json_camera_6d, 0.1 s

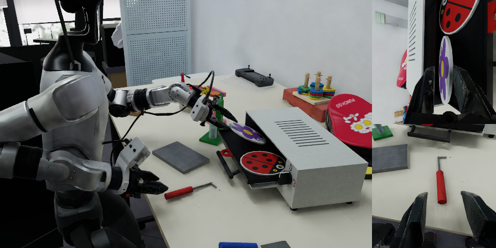R -61 135 785, 77 19 61, 52 36 -77, 41. L 126 0 948, 83 54 -17, -48 83 29, 21. Camera 510, 0 -91 -42
{"right": {"position": [-0.061, 0.135, 0.785], "rotation": [0.364, -0.913, -0.183, 0.521, 0.363, -0.772], "gripper": 0.041}, "left": {"position": [0.126, 0.000, 0.948], "rotation": [-0.295, 0.163, -0.942, -0.478, 0.828, 0.293], "gripper": 0.021}}

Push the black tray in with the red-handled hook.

{"right": {"position": [-0.061, 0.136, 0.785], "rotation": [0.363, -0.913, -0.184, 0.522, 0.363, -0.772], "gripper": 0.040}, "left": {"position": [0.115, -0.006, 0.943], "rotation": [-0.256, 0.104, -0.961, -0.594, 0.767, 0.242], "gripper": 0.022}}
